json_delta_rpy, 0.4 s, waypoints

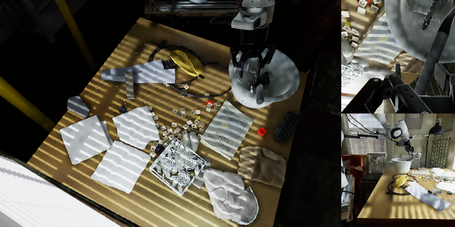R 687 108 229, 45 9 -89, -4 100 9, 53. Camera 1143 -170 834, -45 1 -89, 1 100 0

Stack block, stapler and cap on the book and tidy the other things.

{"arm": {"position": {"x": 3.9, "y": -117.2, "z": -8.0}, "rotation": {"roll": -0.7, "pitch": -3.3, "yaw": 8.9}, "grip": 0.55}}
